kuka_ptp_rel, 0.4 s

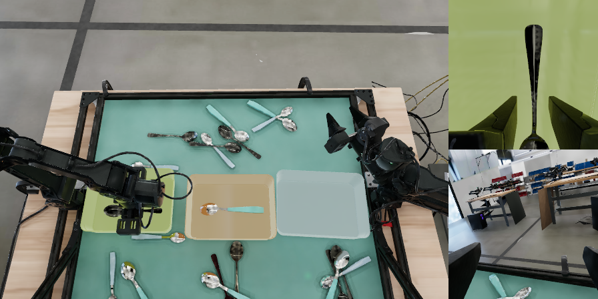R joints -27 7 1 6 38 16, 188 -318 196, 90 43 1, 42 -87 -26, 80. L joints -8 82 42 -50 0 -8, -28 254 44, 0 -1 -100, -100 0 0, 25. Camera -290 -16 1016, 42 2 -91, 0 -100 -2

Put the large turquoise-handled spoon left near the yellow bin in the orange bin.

L: PTP_REL {A1 0.02, A2 -2.61, A3 3.45, A4 -6.07, A5 0.00, A6 -0.01}
L: GRIP(25.6)
